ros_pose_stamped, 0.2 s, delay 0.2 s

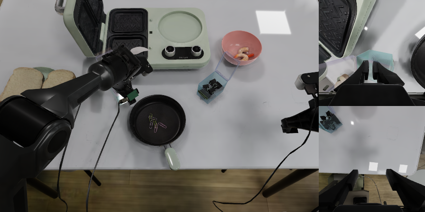R 251 -337 141, 22 -6 -97, 8 -99 8, 70. L 428 138 41, 31 24 -92, -76 -51 -39, 8. Camera 17 10 680, 47 0 -88, -1 -100 0
right_pose: {position: {x: 0.2513, y: -0.3374, z: 0.1406}, orientation: {x: 0.992, y: 0.044, z: 0.109, w: 0.036}}
right_gripper: {position: 0.0703}
left_pose: {position: {x: 0.4281, y: 0.1375, z: 0.0409}, orientation: {x: -0.865, y: 0.460, z: -0.084, w: 0.183}}
left_gripper: {position: 0.0077}

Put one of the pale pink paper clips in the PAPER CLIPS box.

right_pose: {position: {x: 0.2515, y: -0.3376, z: 0.1406}, orientation: {x: 0.992, y: 0.044, z: 0.109, w: 0.036}}
left_pose: {position: {x: 0.4146, y: 0.1246, z: 0.0917}, orientation: {x: -0.854, y: 0.484, z: -0.086, w: 0.171}}
left_gripper: {position: 0.0088}
